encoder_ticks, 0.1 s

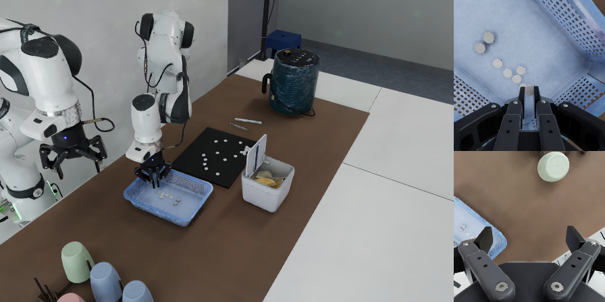R joints 1 -24 -6 -122 -2 99 38, 430 -444 321, 0 0 -100, -66 -75 0, 88. L joints -40 37 -23 -86 16 120 -23, 411 -169 57, -1 0 -100, -66 -75 0, 13. Camera 1109 -836 943, -40 68 -62, 85 52 1
2060,1776,1981,656,2021,3176,2485,88,1596,2471,1785,1073,2227,3418,1789,13

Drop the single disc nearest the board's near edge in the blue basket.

2060,1776,1981,656,2021,3176,2485,88,1595,2479,1786,1080,2230,3420,1787,0
